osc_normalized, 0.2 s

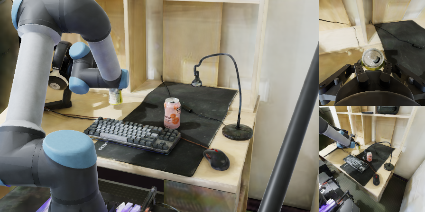R 735 270 108, 68 -15 -72, -20 -98 1, 59. Camera -620 -460 660, 86 33 -39, 36 -93 0

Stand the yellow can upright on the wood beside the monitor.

[0.002, 0.004, -0.047, 0.000, 0.000, 0.000, 0.55]
